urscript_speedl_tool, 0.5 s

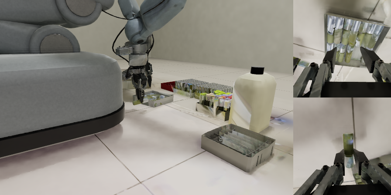R -28 255 847, 4 100 8, -51 -4 86, 19. L 3 227 1006, 14 99 -8, 56 -1 83, 49. Camera 310, 0 28 96, 100 0 0

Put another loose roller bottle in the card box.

speedl(in_tool([-0.112, 0.048, -0.025, -0.10, -0.21, -0.67]), a=5) # right
rq_move(240) # right
speedl(in_tool([0.119, -0.028, -0.019, -0.05, 0.00, -0.24]), a=5) # left
rq_move(130) # left
